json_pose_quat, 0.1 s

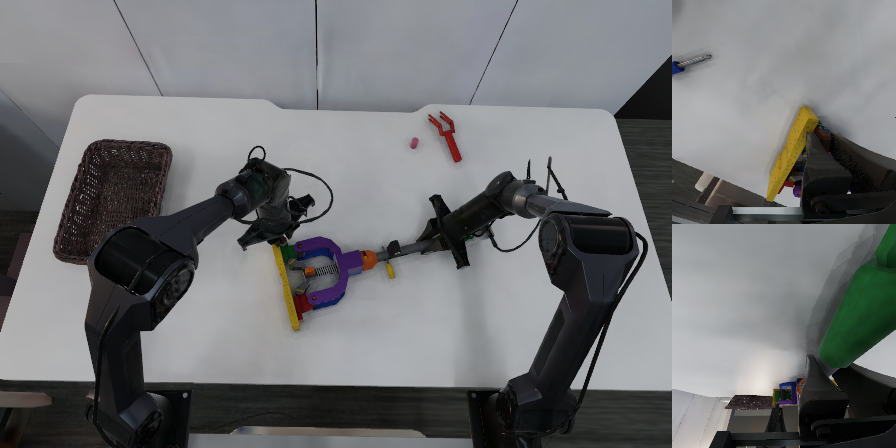R 337 -209 21, -12 52 -84, -97 -26 -2, 21. L 335 104 75, -2 -1 -100, 60 -80 0, 20. Camera -9 15 903, 41 -3 -91, -1 -100 3
{"right": {"position": [0.337, -0.209, 0.021], "rotation": [0.177, -0.764, 0.581, 0.215], "gripper": 0.021}, "left": {"position": [0.335, 0.104, 0.075], "rotation": [0.002, 0.949, 0.315, -0.012], "gripper": 0.020}}

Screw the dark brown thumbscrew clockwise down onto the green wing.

{"right": {"gripper": 0.000}, "left": {"rotation": [0.002, 0.949, 0.314, -0.012], "gripper": 0.029}}
